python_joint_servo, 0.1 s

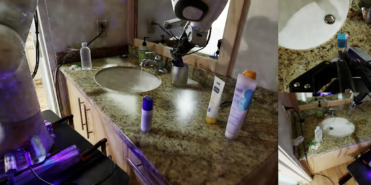R joints -17 25 -4 -99 38 115 51, 639 -113 133, 14 53 -84, 99 -8 11, 6. Camera -98 -572 379, 66 61 -44, 69 -73 1
arm.servo_j([-0.300, 0.435, -0.076, -1.736, 0.667, 1.999, 0.892])
arm.gripper.move(0.006)

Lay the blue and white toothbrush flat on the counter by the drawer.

arm.servo_j([-0.300, 0.431, -0.077, -1.740, 0.667, 1.998, 0.893])
arm.gripper.move(0.000)
